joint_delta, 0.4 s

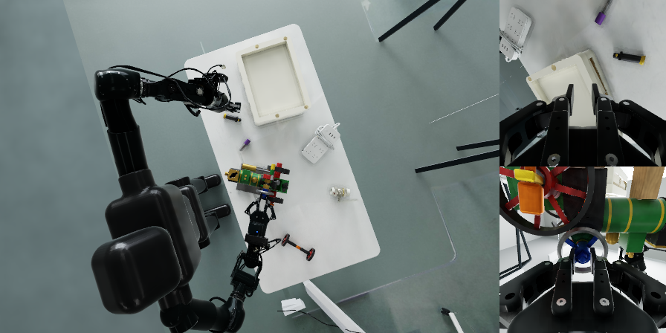R joints 26 -23 22 75 -135 -34 13, 368 -5 200, 51 86 0, -86 51 -1, 24. L joints -132 72 66 -104 -14 -8 30, 366 361 265, 41 -14 -90, -78 45 -43, 26. Camera 334 84 1414, 1 4 -100, 95 -32 0

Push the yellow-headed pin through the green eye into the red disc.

R495501502509384495429496 L500500500500500500500501
